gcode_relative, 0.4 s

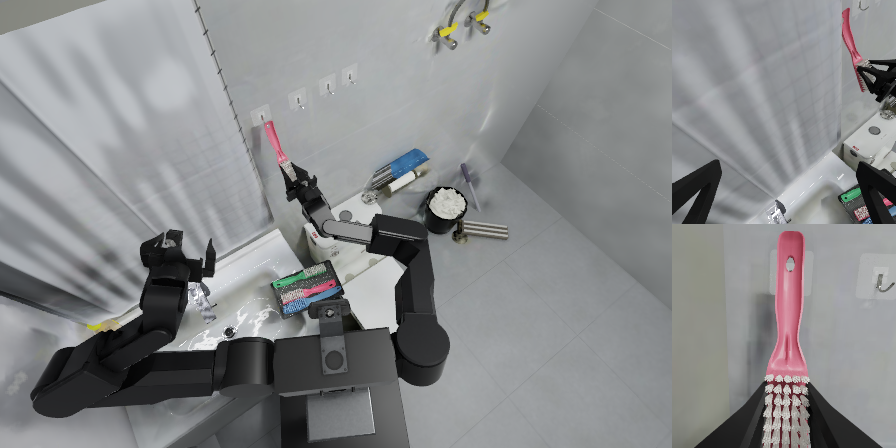R 569 93 532, 85 47 24, 48 -88 4, 29. L 265 308 680, 93 0 -36, -11 -96 -28, 99. Camera -119 -8 1383, 49 -3 -87, -10 -100 -2

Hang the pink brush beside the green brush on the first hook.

T1 G91 G1 X4.8 Y2.3 Z-4.2 A0.0 B0.0 C0.0 S15.5
